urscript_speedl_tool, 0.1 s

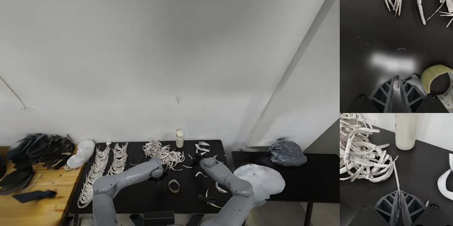R 163 1205 658, -41 69 60, 83 0 55, 2. L -103 1193 470, -1 100 3, 97 0 25, 8. Camera 1277, -1 71 71, 100 2 0

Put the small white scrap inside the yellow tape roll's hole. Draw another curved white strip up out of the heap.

speedl(in_tool([0.000, 0.004, 0.000, 0.00, 0.00, 0.00]), a=5) # right
rq_move(255) # right
speedl(in_tool([-0.063, 0.211, -0.004, -0.04, -0.12, 0.76]), a=5) # left
rq_move(255) # left
